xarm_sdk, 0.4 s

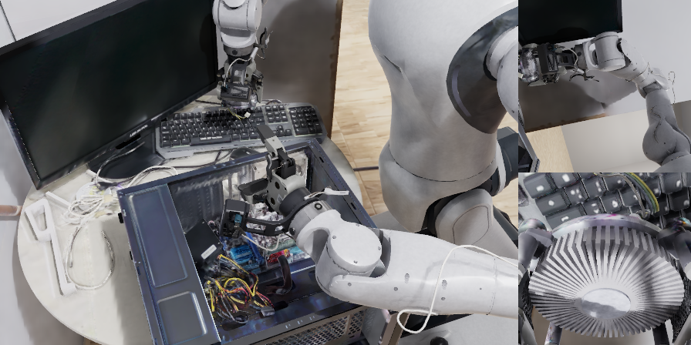R 291 -360 118, 0 2 -100, 87 -50 -1, 97. L 394 70 325, 28 -95 13, -14 9 99, 118. Camera 587 683 911, -22 -68 -70, -95 32 -1
right.set_servo_cartesian([290.9, -359.8, 117.6, -179.6, -0.8, 60.1])
right.set_gripper_position(683)
left.set_servo_cartesian([393.7, 69.9, 324.9, 82.6, -5.9, 16.9])
left.set_gripper_position(830)

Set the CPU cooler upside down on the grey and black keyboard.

right.set_servo_cartesian([294.2, -362.7, 96.9, -179.9, -0.3, 59.9])
right.set_gripper_position(398)
left.set_servo_cartesian([393.7, 69.9, 324.9, 82.7, -6.0, 16.9])
left.set_gripper_position(832)
